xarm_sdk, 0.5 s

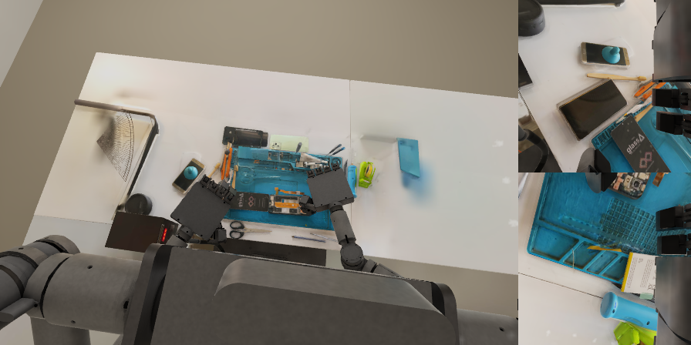R 316 -141 50, -22 -24 -95, -89 45 9, 71, tips -106 -35 153, -138 -107 148, -121 -132 147, -51 -80 42, -35 -101 41. L 209 220 151, 7 26 -96, 96 23 13, 76, tips -107 43 150, -142 125 146, -117 143 148, -47 84 40, -29 104 40. Camera 87 50 1035, 29 4 -96, 14 -99 0
right.set_servo_cartesian([316.0, -141.3, 50.4, 174.6, -18.1, -115.2])
right.set_gripper_position(373)
right.move_thumb(-106.4, -35.4, 152.7)
right.move_index(-138.4, -106.7, 147.9)
right.move_middle(-121.4, -131.6, 147.0)
right.move_ring(-51.5, -80.1, 41.8)
right.move_little(-35.0, -101.4, 40.7)
left.set_servo_cartesian([208.6, 220.2, 150.6, 172.3, -13.7, 105.3])
left.set_gripper_position(386)
left.move_thumb(-107.0, 43.2, 149.7)
left.move_index(-141.7, 125.0, 146.1)
left.move_middle(-117.1, 142.8, 148.0)
left.move_ring(-47.0, 83.8, 39.6)
left.move_little(-28.9, 103.8, 39.8)

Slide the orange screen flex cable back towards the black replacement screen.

right.set_servo_cartesian([305.9, -138.7, 50.5, 175.3, -18.8, -123.7])
right.set_gripper_position(366)
right.move_thumb(-105.8, -35.1, 152.9)
right.move_index(-138.3, -106.6, 147.7)
right.move_middle(-121.5, -131.6, 146.8)
right.move_ring(-51.5, -80.2, 41.9)
right.move_little(-35.2, -101.5, 40.0)
left.set_servo_cartesian([208.7, 220.2, 150.6, 172.3, -13.6, 105.3])
left.set_gripper_position(379)
left.move_thumb(-106.9, 43.4, 149.6)
left.move_index(-142.2, 125.4, 145.9)
left.move_middle(-117.0, 142.7, 148.0)
left.move_ring(-47.0, 83.8, 39.7)
left.move_little(-28.9, 103.8, 40.1)
